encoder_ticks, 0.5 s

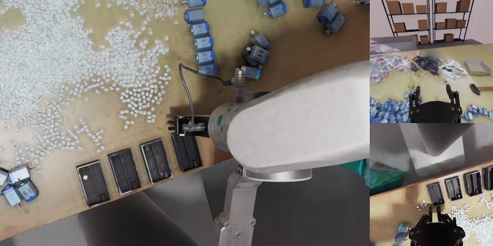R joints 107 19 -139 -122 10 15 41, 226 -103 31, -5 0 -100, 28 96 -2, 12. L joints -11 16 -1 -116 -18 52 0, 570 232 254, 96 -13 -26, -14 -99 -1, 70. Camera 346 94 694, -16 -26 -95, -27 -91 30
3268,2264,468,657,2166,2224,2515,12,1919,2225,2036,731,1848,2636,2043,70

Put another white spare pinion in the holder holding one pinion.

3258,2361,448,620,2032,2192,2546,12,1919,2225,2036,731,1848,2636,2043,70
